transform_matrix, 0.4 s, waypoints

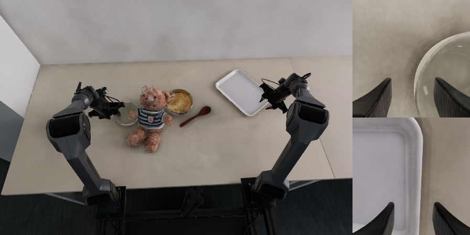R 406 -416 55, 17 13 -98, -79 -57 -21, 38. L 372 313 52, 13 -21 -97, 17 -96 23, 43. Camera -120 47 945, 46 -3 -89, -4 -100 1
right matrix: 0.588 -0.791 0.167 0.406 -0.809 -0.573 0.133 -0.416 -0.009 -0.213 -0.977 0.055; gripper: 0.038
left matrix: 0.977 0.169 0.129 0.372 0.193 -0.959 -0.208 0.313 0.088 0.228 -0.970 0.052; gripper: 0.043

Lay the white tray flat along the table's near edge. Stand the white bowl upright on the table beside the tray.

right matrix: 0.600 -0.783 0.162 0.405 -0.800 -0.587 0.125 -0.417 -0.003 -0.205 -0.979 0.013
left matrix: 0.978 0.165 0.129 0.370 0.189 -0.960 -0.205 0.311 0.090 0.225 -0.970 0.048
